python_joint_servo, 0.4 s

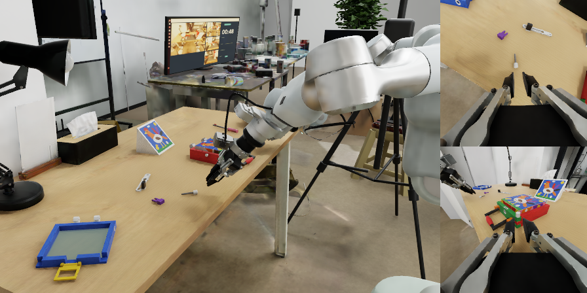R joints 13 31 -86 95 75 25 -7, 564 -99 50, 62 75 -23, 77 -64 -1, 20. L joints -29 -32 82 -114 -137 -22 -63, 549 265 42, 63 18 -76, 53 -81 25, 18. Camera 121 1120 484, 40 -86 -33, -91 -42 0
right.servo_j([0.232, 0.534, -1.502, 1.657, 1.309, 0.441, -0.122])
right.gripper.move(0.020)
left.servo_j([-0.509, -0.564, 1.432, -1.994, -2.387, -0.379, -1.093])
left.gripper.move(0.018)

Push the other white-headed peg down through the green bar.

left.servo_j([-0.510, -0.556, 1.426, -1.984, -2.400, -0.379, -1.089])
